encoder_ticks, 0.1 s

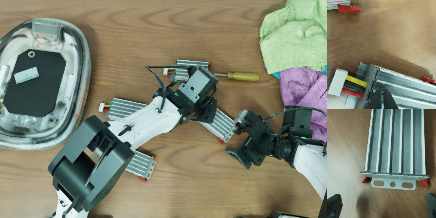R joints -8 82 27 -18 -37 -55, 248 -185 29, 33 56 -76, 80 -59 -9, 83. L joints -45 116 75 -19 9 -30, 332 -99 46, 26 -44 -86, -31 -88 36, 3. Camera 30 27 906, 33 -1 -94, 0 -100 1
1958,2984,2360,1841,1629,1423,83,1540,3369,2901,1827,2147,1706,3

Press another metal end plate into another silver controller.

1952,2981,2384,1838,1643,1410,84,1537,3359,2919,1823,2156,1705,4
